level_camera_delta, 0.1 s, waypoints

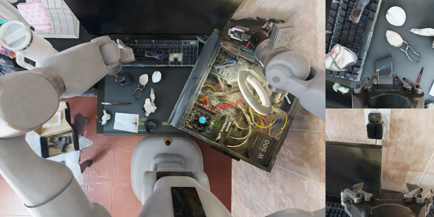R 300 660 357, -11 59 80, 99 -1 14, 102. L -170 894 203, 1 100 0, 28 -1 -96, 29. Camera 971, 2 100 5, 100 -2 0

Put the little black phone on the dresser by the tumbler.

L500506500500500500540
